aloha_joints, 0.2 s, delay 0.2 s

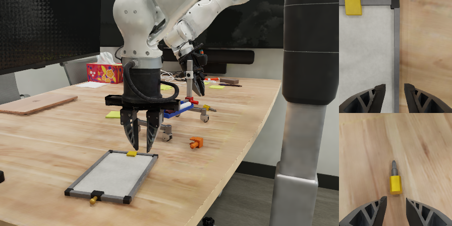R joints 10 -61 -47 -77 22 -47 62, 357 -163 67, -45 8 -89, 21 98 -2, 20. L joints -73 -15 106 -107 -21 22 -50, 289 428 78, 0 1 -100, -98 -19 -1, 21. Camera 28 880 294, 39 -88 -27, -91 -40 0
[-1.274, -0.264, 1.850, -1.873, -0.365, 0.378, -0.868, 0.26, 0.181, -1.065, -0.819, -1.352, 0.384, -0.826, 1.084, 0.25]

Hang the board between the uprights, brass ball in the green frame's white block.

[-1.216, -0.225, 1.800, -1.857, -0.330, 0.387, -0.869, 0.27, 0.179, -1.032, -0.808, -1.435, 0.267, -0.770, 1.013, 0.47]
